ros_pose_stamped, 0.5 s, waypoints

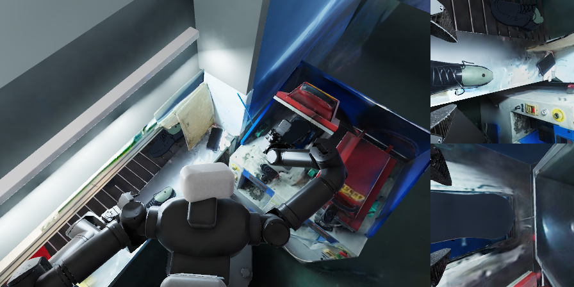R 534 -394 178, 52 -54 -67, -70 -71 4, 92. L 159 318 134, 56 -40 -72, -64 -76 -7, 92. Camera -130 -47 1351, 46 3 -89, 6 -100 0
right_pose: {position: {x: 0.5341, y: -0.3938, z: 0.1782}, orientation: {x: 0.848, y: -0.337, z: 0.372, w: 0.171}}
right_gripper: {position: 0.0924}
left_pose: {position: {x: 0.1588, y: 0.3181, z: 0.1344}, orientation: {x: 0.867, y: -0.330, z: 0.361, w: 0.095}}
left_gripper: {position: 0.0924}

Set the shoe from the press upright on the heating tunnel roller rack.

right_pose: {position: {x: 0.5563, y: -0.4123, z: 0.1513}, orientation: {x: 0.847, y: -0.338, z: 0.372, w: 0.171}}
right_gripper: {position: 0.0884}
left_pose: {position: {x: 0.1589, y: 0.3182, z: 0.1344}, orientation: {x: 0.867, y: -0.330, z: 0.361, w: 0.095}}
